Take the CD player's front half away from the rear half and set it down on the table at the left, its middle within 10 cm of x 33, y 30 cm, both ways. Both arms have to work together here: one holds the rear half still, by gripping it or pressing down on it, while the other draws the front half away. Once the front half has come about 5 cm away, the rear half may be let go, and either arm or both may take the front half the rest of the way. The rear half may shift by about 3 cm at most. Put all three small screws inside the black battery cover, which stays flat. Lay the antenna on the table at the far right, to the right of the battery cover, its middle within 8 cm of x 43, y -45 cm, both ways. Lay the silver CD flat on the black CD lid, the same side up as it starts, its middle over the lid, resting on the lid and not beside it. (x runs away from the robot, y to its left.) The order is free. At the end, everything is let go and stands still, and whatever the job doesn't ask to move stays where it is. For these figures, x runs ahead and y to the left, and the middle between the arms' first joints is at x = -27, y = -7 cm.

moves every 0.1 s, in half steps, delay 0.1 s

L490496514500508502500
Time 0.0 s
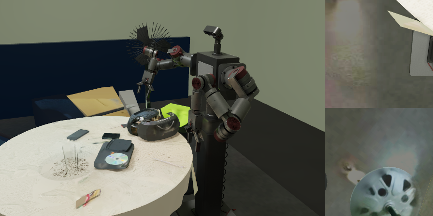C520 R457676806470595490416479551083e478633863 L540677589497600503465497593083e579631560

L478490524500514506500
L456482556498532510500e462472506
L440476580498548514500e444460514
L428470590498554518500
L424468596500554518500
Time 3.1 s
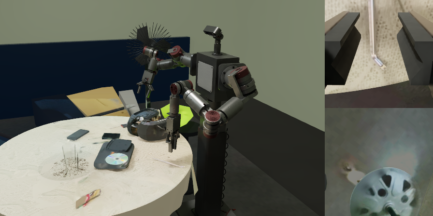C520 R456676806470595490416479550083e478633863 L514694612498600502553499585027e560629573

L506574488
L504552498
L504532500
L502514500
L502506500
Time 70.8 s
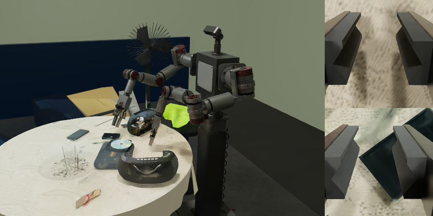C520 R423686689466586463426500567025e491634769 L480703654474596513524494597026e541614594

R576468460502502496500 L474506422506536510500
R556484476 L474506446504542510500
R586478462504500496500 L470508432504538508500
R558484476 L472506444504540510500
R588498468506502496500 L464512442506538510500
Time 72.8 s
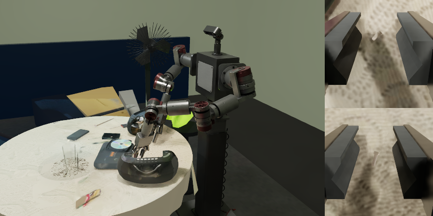C520 R482708673471592474434500575025e509638760 L464708624476588540586500551026e548619583

R500502500500500500491 L500502500500502498491
R502504502500500500491 L500504502500504498491
R502504502500500500493 L500504504500504500493
R502504502 L500504502498504500500
R502504502 L500504500498504498500
R502504502 L500504502500506498500
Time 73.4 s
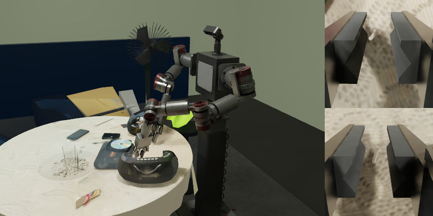C520 R483709674471592474434500575016e509638760 L465710624478589540588500548017e547619585

R500504502
R500504502 L498502504500504500500
L500504500498504500500
R500504502 L500504502498504498500
R500504500 L500504502498506498500
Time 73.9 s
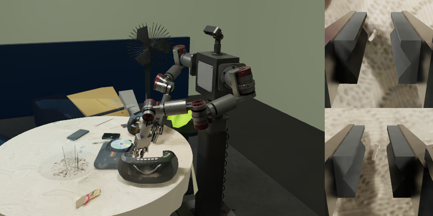C520 R483709674471592474434500575016e509639760 L465711624480589541589499545017e545619589

R502504500 L498502506498506498500
L498502504
R500502502 L500502502
R500504502 L500504500
R500506500 L500504500
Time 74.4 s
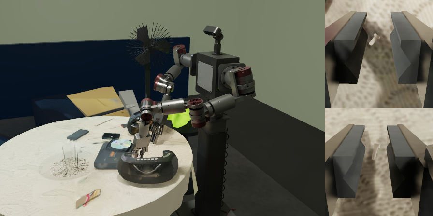C520 R483710674471592474434500575016e510639760 L464711625482590540591499542017e542619593

R500504500 L500504500
R500504500 L500504500
R500500500 L500500500
R500500500
hold
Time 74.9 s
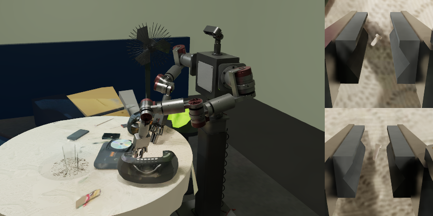C520 R483710674471592474434501575016e510639761 L464711625482590540590499543016e542619594

L502498498
L502496498
L502498496
hold
R500502500
R500504500
